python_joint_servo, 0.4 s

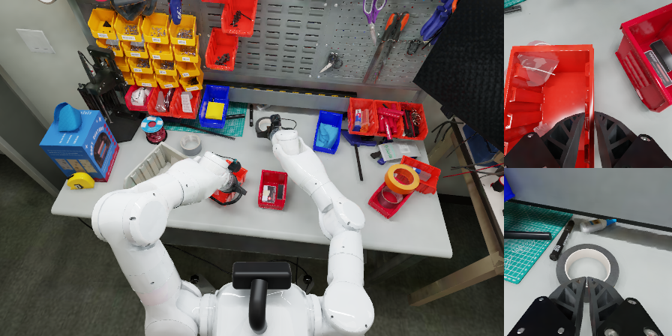R joints -16 -75 25 -52 79 40 -27, 776 -63 82, 79 14 -60, 17 -98 0, 0. L joints -63 -76 70 -109 -148 27 -3, 470 83 88, 37 -18 -91, -53 -85 -4, 10. Camera -100 27 1089, 55 -1 -84, 0 -100 1
right.servo_j([-0.280, -1.306, 0.438, -0.910, 1.378, 0.703, -0.469])
right.gripper.move(0.000)
left.servo_j([-1.102, -1.325, 1.219, -1.899, -2.589, 0.470, -0.057])
left.gripper.move(0.010)

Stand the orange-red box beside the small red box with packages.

left.servo_j([-1.075, -1.326, 1.219, -1.906, -2.583, 0.443, -0.049])
left.gripper.move(0.000)
